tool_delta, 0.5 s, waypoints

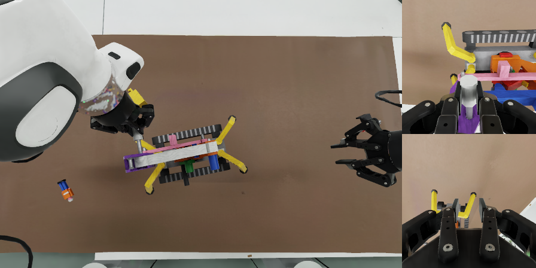R 330 486 9, -33 94 -3, 24 6 -97, 35. L -155 493 66, 6 97 -23, 98 -2 18, 20. Camera 748, 0 99 11, 100 0 0

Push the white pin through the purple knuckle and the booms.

R500500500 L484498505501496495480
